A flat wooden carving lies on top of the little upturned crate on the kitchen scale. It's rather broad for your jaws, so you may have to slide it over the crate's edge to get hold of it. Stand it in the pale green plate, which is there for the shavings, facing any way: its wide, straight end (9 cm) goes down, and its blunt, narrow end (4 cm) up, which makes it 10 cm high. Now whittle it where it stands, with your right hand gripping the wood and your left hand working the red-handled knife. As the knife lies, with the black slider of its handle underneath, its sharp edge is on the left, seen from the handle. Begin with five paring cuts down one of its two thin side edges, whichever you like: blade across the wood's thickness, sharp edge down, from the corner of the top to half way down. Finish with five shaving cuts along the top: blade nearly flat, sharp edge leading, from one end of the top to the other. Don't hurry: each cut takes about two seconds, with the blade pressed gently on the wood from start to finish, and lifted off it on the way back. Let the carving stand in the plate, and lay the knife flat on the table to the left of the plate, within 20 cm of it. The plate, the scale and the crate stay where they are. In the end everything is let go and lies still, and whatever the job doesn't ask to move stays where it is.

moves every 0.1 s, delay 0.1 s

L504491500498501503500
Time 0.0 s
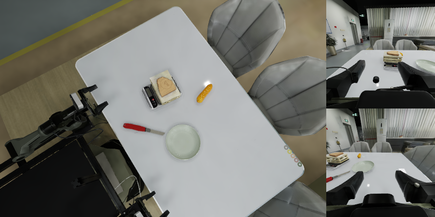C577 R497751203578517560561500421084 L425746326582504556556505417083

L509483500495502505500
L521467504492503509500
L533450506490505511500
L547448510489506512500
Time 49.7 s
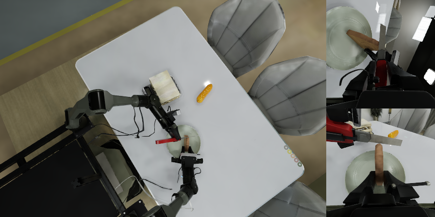C577 R530782264503553585600501496016 L517760272555533424531407482027

L500511502
L500513503
L500515504
L500516504
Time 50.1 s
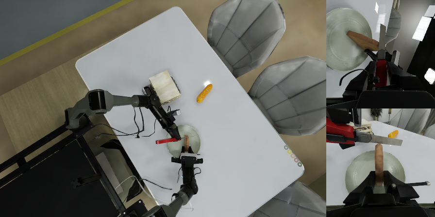C577 R530782264503553585600501496016 L517760273556533424530406482027

L499516504
L499516503
L499516503
L498517503
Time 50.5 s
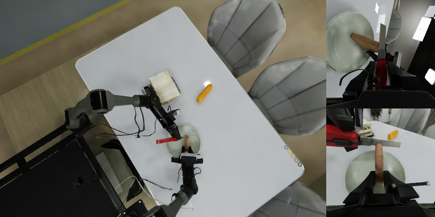C577 R530782264503553585600501496016 L518763274556533424530406482027

L498517503
L497516502
L497514502
L498513502
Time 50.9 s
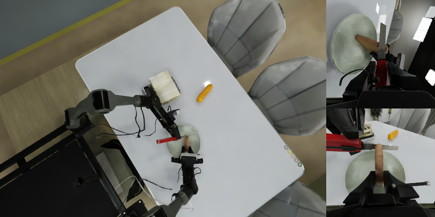C577 R530782264503553585600501496016 L518767274556533424531407481027

L498513503
L497513503
L497513503
L497512502
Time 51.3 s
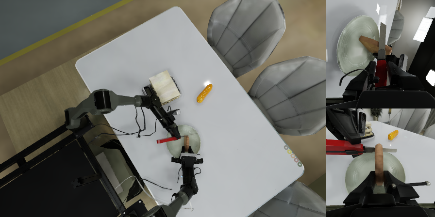C577 R530782264503553585600501496016 L518770275556534424531407481027

L497512502
L497507508
L497502515
L497489513507503500490
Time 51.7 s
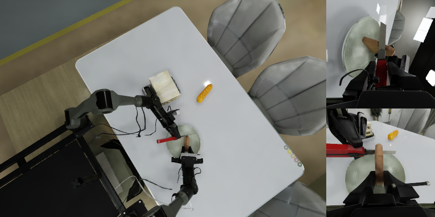C577 R530782264503553585600501496016 L518772276556534424531407482027

L497477510515505499490
L498471503520506497490
L499471500523506496490
L501478498523505496490
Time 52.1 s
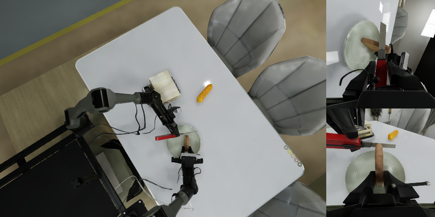C577 R530782264503553585600501496016 L516766278551544426528410467027

L501483496524505496490
L503487496524504496490
L504488497525503495490
L506490497525502494490
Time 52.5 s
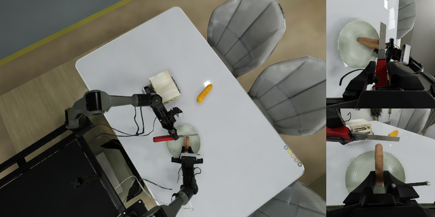C577 R530782264503553585600501496016 L514761274543560432521420443027

L508491497525502493490
L510493497525501492490
L512493497525501491490
L513494497525501490490
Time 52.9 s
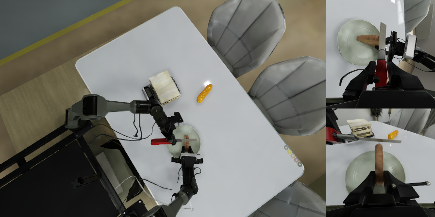C577 R530782264503553585600501496016 L512760269537574444513437424027

L515493498525502489490
L517494499523501488490
L518493500520501488490
L517494501518500488490
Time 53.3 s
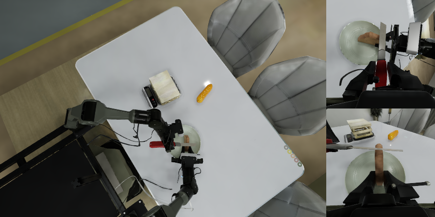C577 R530782264503553585600501496016 L511761265534585460504456410027

L518494502517500488490
L519496502516501488490
L520495502516502488490
L520495503513501488490
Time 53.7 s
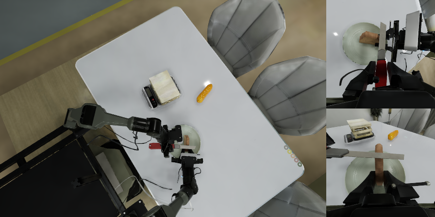C577 R530782264503553585600501496016 L510762263534590473499471404027

L520495505509500488490
L521493506505499489490
L521492507504498489490
L521492507503498489490
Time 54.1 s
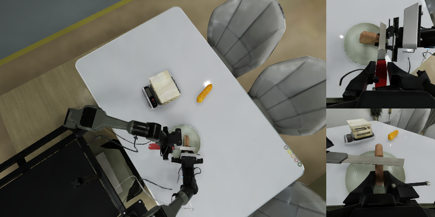C577 R530782264503553585600501496016 L510762262534591478497477403027

L521492507503498489490
L521492507503499488490
L520491505502499489490
L517492503501499491490
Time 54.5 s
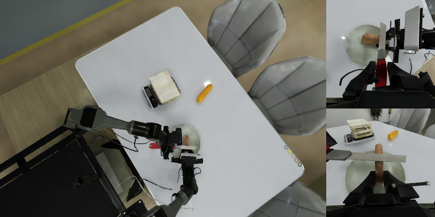C577 R530782264503553585600501496016 L511762263537591480496480402027

L512494502501499493490
L509495501500499495490
L506497500500499497490
L502498499
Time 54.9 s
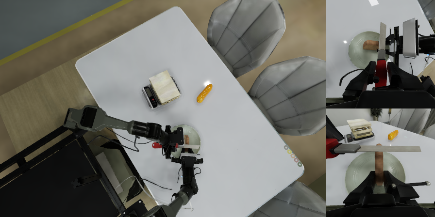C577 R530782264503553585600501496016 L514761264542589481496481402027

L501499500
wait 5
L502505502
L504510504
L503512505
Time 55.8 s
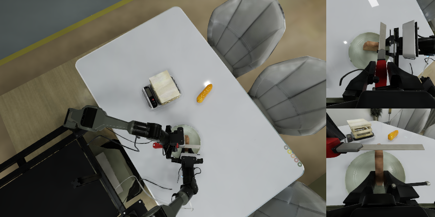C577 R530782264503553585600501496016 L515761264543588481496481402027

L501512505
L499512504
L499513504
L499514505
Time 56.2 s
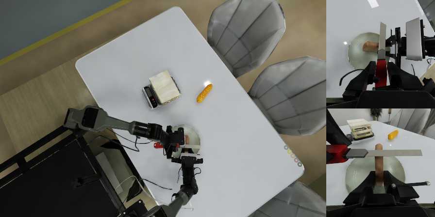C577 R530782264503553585600501496016 L516764264544588481496481402027

L499514505
L498511507
L498510509
L497509510
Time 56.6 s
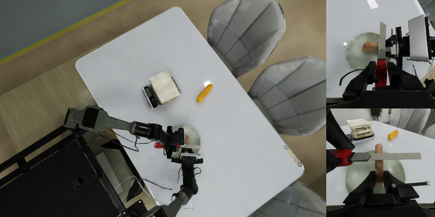C577 R530782264503553585600501496016 L517766264545587481495481402027

L496509511
L495509513500500503490
L495509514500499503490
L495508514500499503490
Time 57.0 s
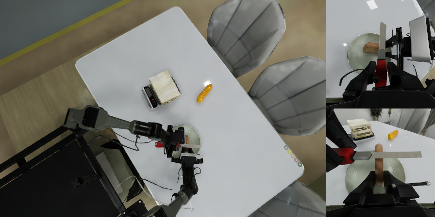C577 R530782264503553585600501496016 L517766265546587480494481402027

L495508514500499504490
L494508514500499504490
L494508513500499504490
L494508512500499504490
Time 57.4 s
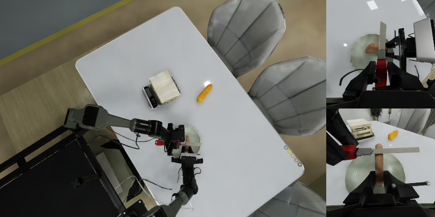C577 R530782264503553585600501496016 L518766268546587481494481402027

L493508512499499504490
L493508512499499504490
L493509513500499504490
L493509513500499504490
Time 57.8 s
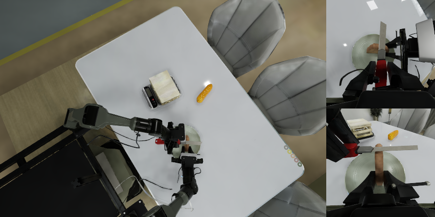C577 R530782264503553585600501496016 L518766269546587480494481402027

L494509513500499504490
L494509514500499504490
L494509514500499504490
L493509513499499504490
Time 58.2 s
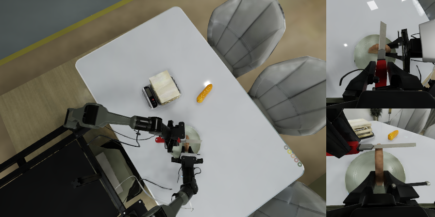C577 R530782264503553585600501496016 L518766271546587480494481402027

L493509513499499504490
L492499513499499504490
L492488513500499504490
L492487501500499504490
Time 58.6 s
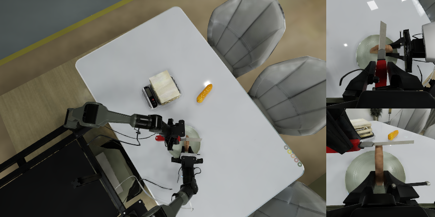C577 R530782264503553585600501496016 L518766274545587480494481402027

L493487490
L495489484
L495491482
L495493486
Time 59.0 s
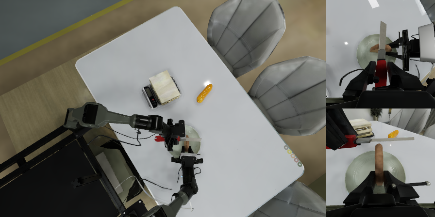C577 R530782264503553585600501496016 L517763272544588481496481402027

L495496489
L496500492
L496502492
L497503492
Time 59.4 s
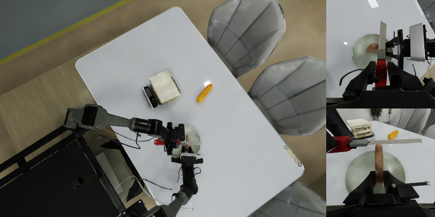C577 R530782264503553585600501496016 L516762268544588481496481402027

L497504492
L498504494
L499503496
L499502499
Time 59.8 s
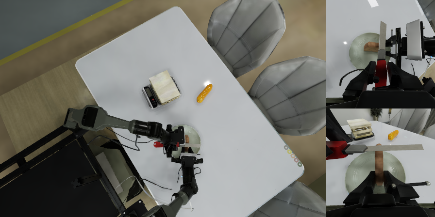C577 R530782264503553585600501496016 L516763265543588481496481402027

hold
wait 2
L499504500
L498508499
L498511500
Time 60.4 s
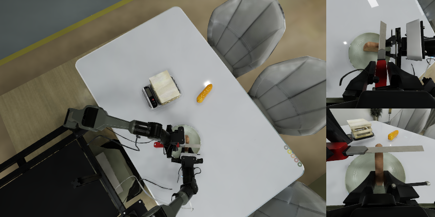C577 R530782264503553585600501496016 L516763265544588481496481402027

L498512500
L499512501
L499512502
L498511503
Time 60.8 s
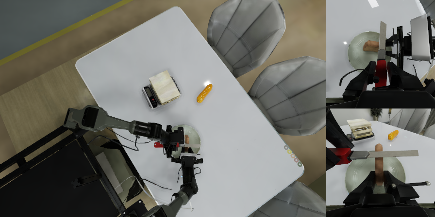C577 R530782264503553585600501496016 L516766265544588481496481402027

L498509505
L496509506
L495509507500500503490
L495508509500500503490
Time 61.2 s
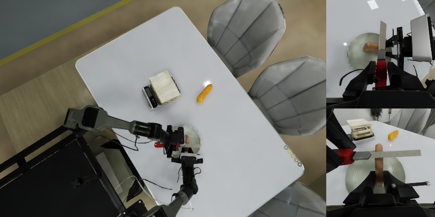C577 R530782264503553585600501496016 L517766265546587481495481402027

L495508510500500503490
L495508512500500503490
L496508513500499504490
L496507514500499504490
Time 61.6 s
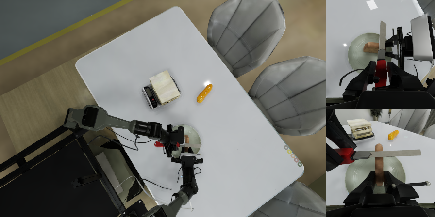C577 R530782264503553585600501496016 L517766266546587480493481402027

L495507513500499504490
L495508512499499504490
L494508511499499504490
L494508511500500504490
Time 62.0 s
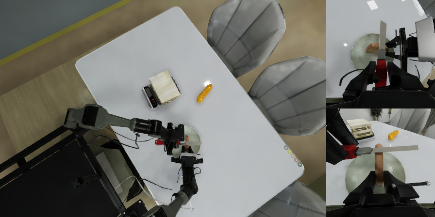C577 R530782264503553585600501496016 L517766268546587480494481402027

L494508512500500504490
L494508513500499504490
L494509513500499504490
L494509513500499504490
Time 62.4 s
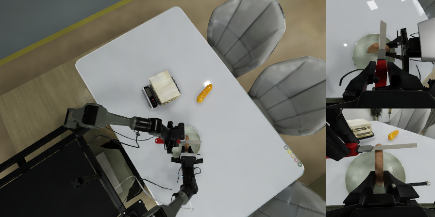C577 R530782264503553585600501496016 L517766270546587480494481402027

L494509513500499504490
L494509514499499504490
L494509514499499504490
L493499513499499504490
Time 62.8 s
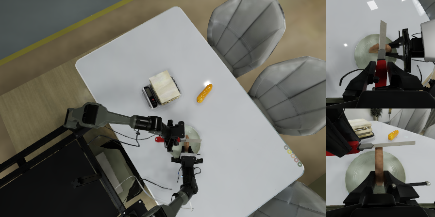C577 R530782264503553585600501496016 L518766272546587480493481402027

L493489513500499504490
L492486495500499504490
L493484477
L495487478
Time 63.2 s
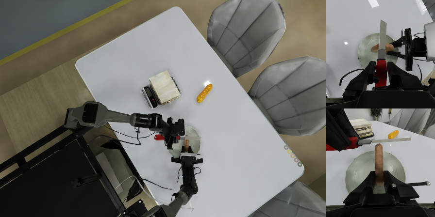C577 R530782264503553585600501497016 L517765274544588481496481402027

L495496475
L496504477
L497507486
L499508494
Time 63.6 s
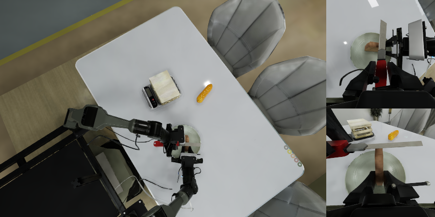C577 R530782264503553585600501497016 L516763266543588481496481402027

L500509501
L500511503
L499514504
L499515504
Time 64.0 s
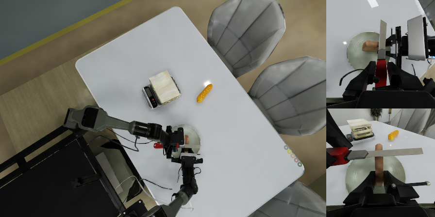C577 R530782264503553585600501497016 L516765264544588481496481402027

L499512505
L499509506
L497508508
L497508510
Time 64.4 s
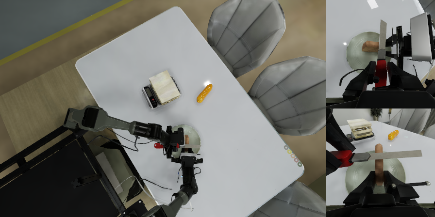C577 R530782264503553585600501497016 L516766265545587481495481402027

L497508511
L496508513
L496507513
L496507513500499503490
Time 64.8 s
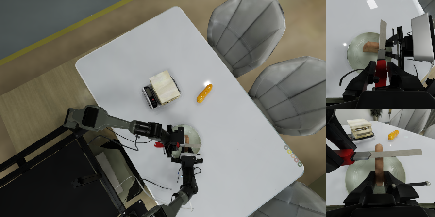C577 R530782264503553585600501497016 L517766266545587480494481402027

L496507513500499503490
L495507513500499503490
L495507513500499503490
L495507513500499503490
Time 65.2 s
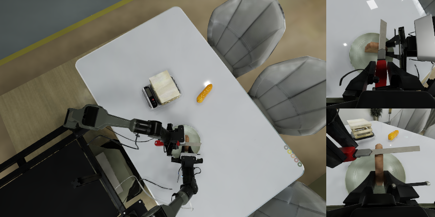C577 R530782264503553585600501497016 L517766268545587480494481402027

L496507513499499503490
L496507513499499503490
L496508513500499503490
L495508513500499503490
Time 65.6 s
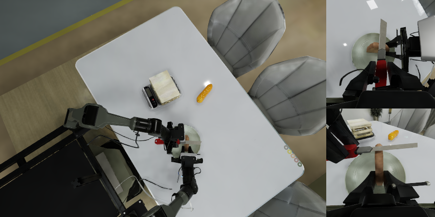C577 R530782264502553585600501497016 L517767270545587480494481402027

L495508513500499503490
L495508514500499503490
L495508514499499504490
L495508514499499504490
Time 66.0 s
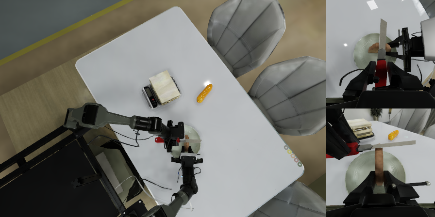C577 R530782264502553585600501497016 L517767272546587480493481402027

L495497513499499504490
L494487511500499504490
L493485498500499503490
L495486488
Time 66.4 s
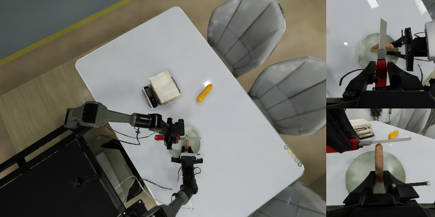C577 R530782264502553585600501497016 L517766274544588481495481402027

L496489483
L496491480
L496493486
L496497490
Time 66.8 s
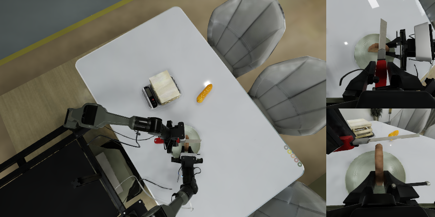C577 R530782264502553585600501497016 L516763270544588481496481402027

L497500492
L497501492
L498502491
L498503491
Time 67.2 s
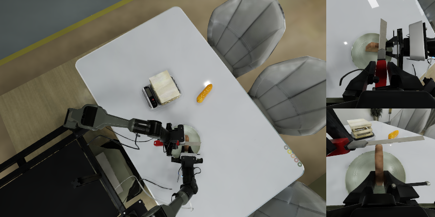C577 R530782264502553585600501497016 L516763267544588481496481402027

L499503492
L500502494
L500501497
hold
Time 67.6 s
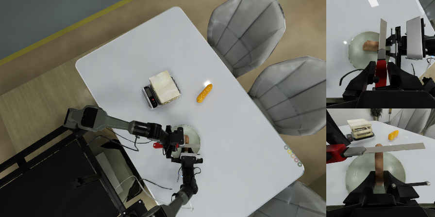C577 R530782264502553585600501497016 L515764265543588481496481402027

hold
hold
L501504501
L500509502
L500512502
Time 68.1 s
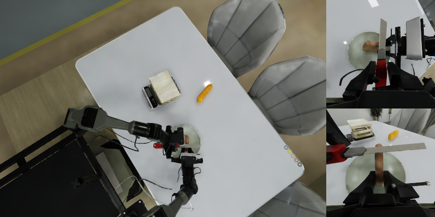C577 R530782264502553585600501497016 L516764264544588481496481402027

L499514502
L499514503
L499513503
L498511504
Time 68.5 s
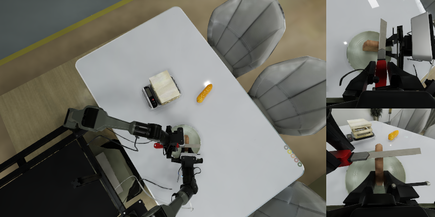C577 R530782264502553585600501497016 L516766265545588482496481402027

L498509505
L497509507
L496509509499500503490
L495508510499500503490
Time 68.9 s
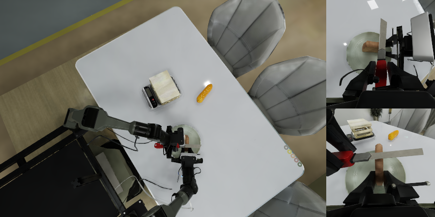C577 R530782264502553585600501497016 L517767265546587481495481402027

L496508512500500503490
L496508513500499503490
L495508514500499504490
L495508514500499504490
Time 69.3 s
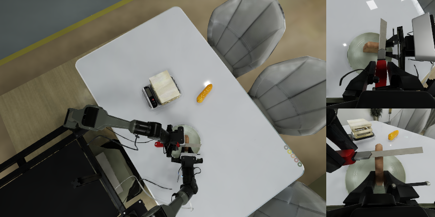C577 R530782264502553585600501497016 L517767266546587480494481402027

L495508513500499504490
L494508512500499504490
L494508512500499504490
L494508512500499504490
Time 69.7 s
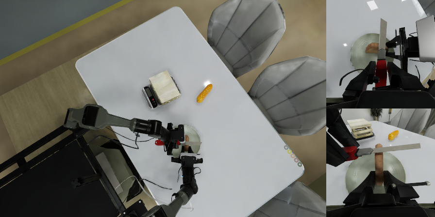C577 R530782264502553585600501497016 L517767268546587480494481402027

L493509513500499504490
L493509513500499504490
L493509513499499504490
L494509513499499504490
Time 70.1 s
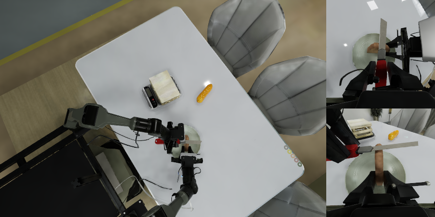C577 R530782264502553585600501497016 L517767270546587480494481402027

L494509514500499504490
L494509514500499504490
L494510514500499504490
L493500513500499504490
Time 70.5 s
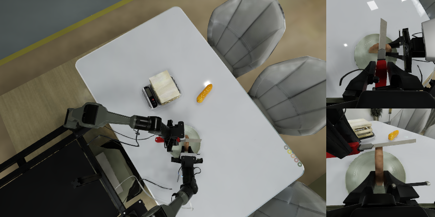C577 R530782264502553585600501497016 L517767272546586480494481402027

L493490513499499504490
L492488495499499504490
L493485478499500503490
L495487478
